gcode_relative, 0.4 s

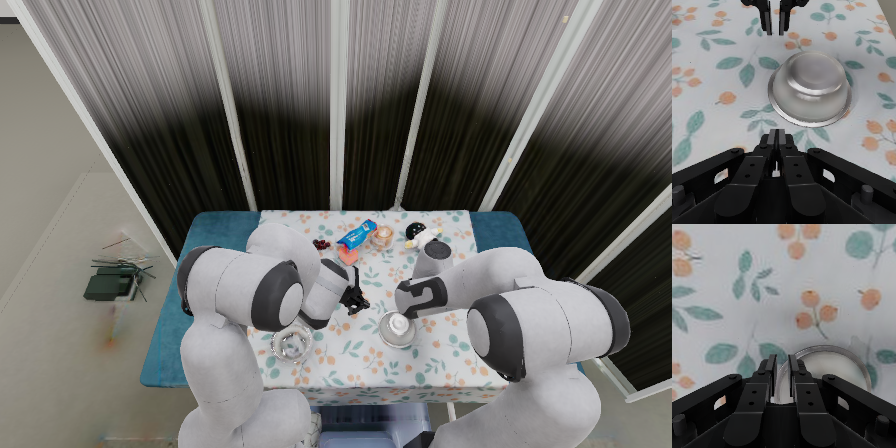R 425 -175 75, 1 -3 -100, -100 -5 0, 12. L 411 3 80, 3 -66 -75, -100 -5 1, 1. Camera -102 68 1150, 62 4 -78, 7 -100 1

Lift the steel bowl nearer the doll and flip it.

T1 G91 G1 X-0.1 Y-0.5 Z0.5
T2 G91 G1 X0.0 Y0.0 Z0.0 A0.0 B0.0 C0.0 S0.0
